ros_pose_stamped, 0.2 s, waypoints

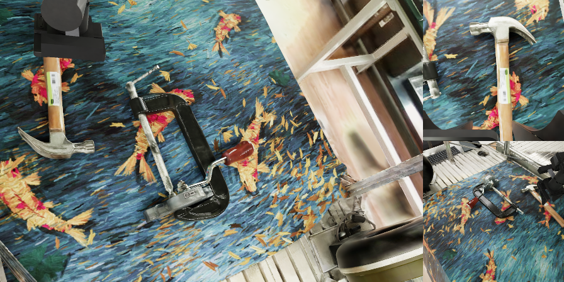R 356 -179 79, 29 -4 -96, -27 -96 -4, 65. Camera 804 -371 766, -23 50 -84, 39 83 38
pose: {position: {x: 0.3559, y: -0.1789, z: 0.0788}, orientation: {x: 0.979, y: -0.140, z: 0.146, w: 0.001}}
gripper: {position: 0.0646}

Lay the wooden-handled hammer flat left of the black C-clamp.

pose: {position: {x: 0.3642, y: -0.2065, z: 0.1002}, orientation: {x: 0.975, y: -0.110, z: 0.190, w: 0.022}}
gripper: {position: 0.0643}
